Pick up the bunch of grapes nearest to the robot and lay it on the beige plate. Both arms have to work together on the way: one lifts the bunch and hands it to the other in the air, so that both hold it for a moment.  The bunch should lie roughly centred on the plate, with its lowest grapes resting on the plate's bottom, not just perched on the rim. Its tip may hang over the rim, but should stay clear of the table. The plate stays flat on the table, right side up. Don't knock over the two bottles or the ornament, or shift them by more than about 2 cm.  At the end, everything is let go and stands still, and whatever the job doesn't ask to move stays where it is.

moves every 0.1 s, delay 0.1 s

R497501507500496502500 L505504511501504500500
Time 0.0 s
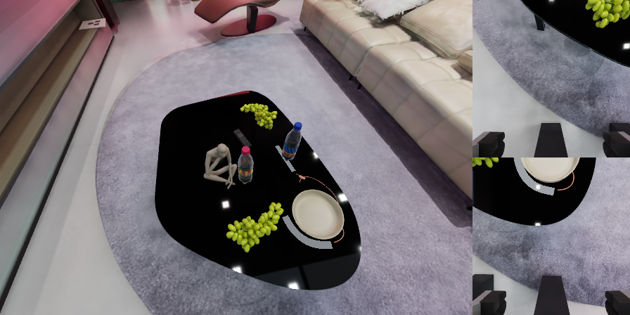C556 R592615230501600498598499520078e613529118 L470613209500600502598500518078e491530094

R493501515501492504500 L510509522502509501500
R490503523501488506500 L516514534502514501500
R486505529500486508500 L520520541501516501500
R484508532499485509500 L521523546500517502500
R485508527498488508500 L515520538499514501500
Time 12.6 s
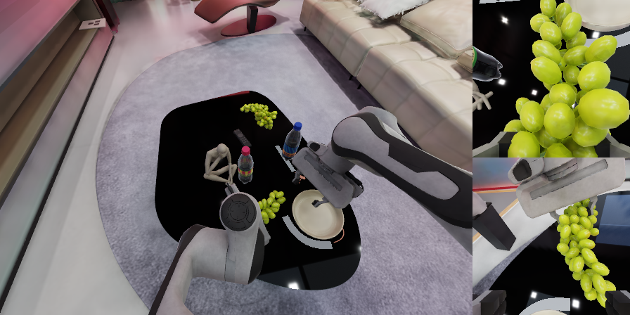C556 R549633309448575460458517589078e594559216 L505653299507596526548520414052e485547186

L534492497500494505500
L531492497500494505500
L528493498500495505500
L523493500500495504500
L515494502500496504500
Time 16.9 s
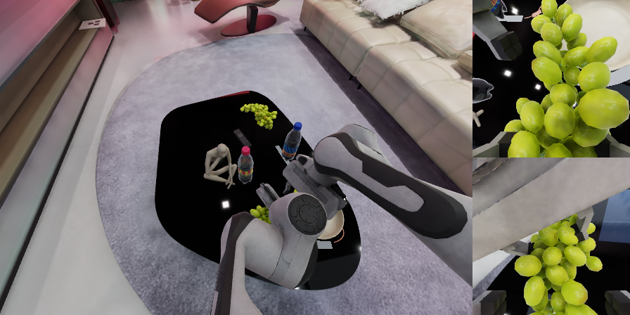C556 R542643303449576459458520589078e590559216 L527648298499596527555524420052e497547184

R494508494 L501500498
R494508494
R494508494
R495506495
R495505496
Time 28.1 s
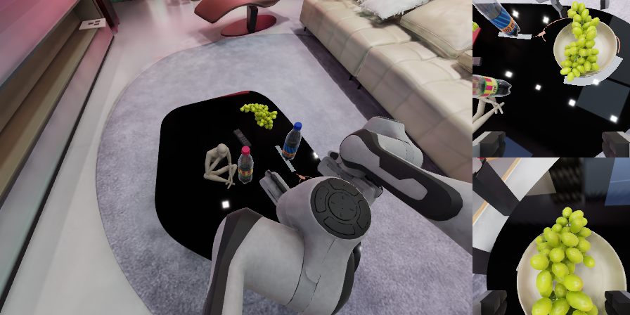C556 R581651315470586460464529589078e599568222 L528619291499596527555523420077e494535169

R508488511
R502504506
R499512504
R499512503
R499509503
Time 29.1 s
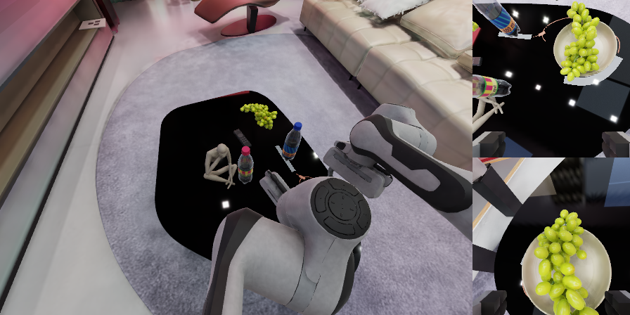C556 R584646319469586459463529588078e602573225 L528619291499596527555523420077e494535169

R500499499
hold
hold
hold
hold
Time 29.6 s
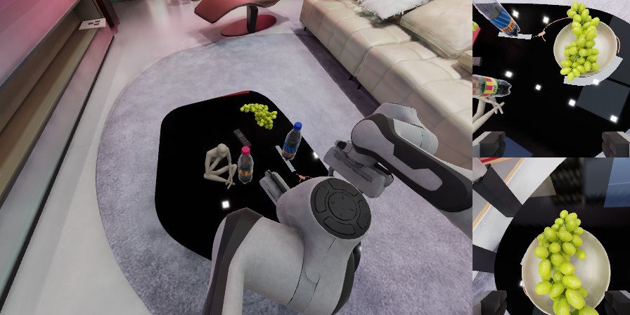C556 R584645319469586459463529588078e602573225 L528619291499596527555523420077e494535169

hold
hold
hold
hold
hold
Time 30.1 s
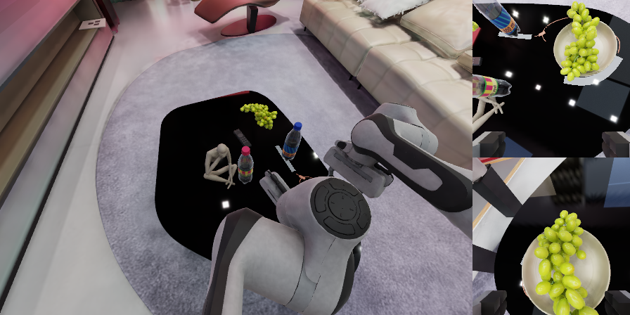C556 R584645319469586459463529588078e602573225 L528619291499596527555523420077e494535169

hold
hold
hold
hold
hold
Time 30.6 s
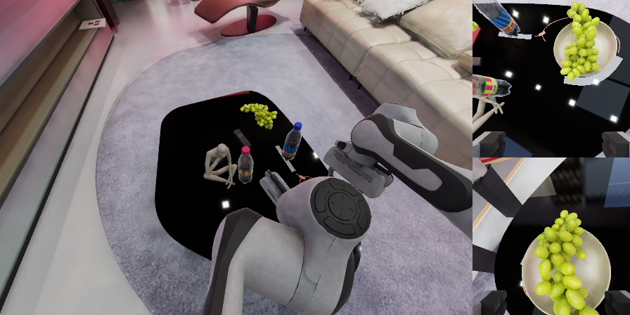C556 R584646319469586459463529588078e602573225 L528619291499596527555523420077e494535169

done
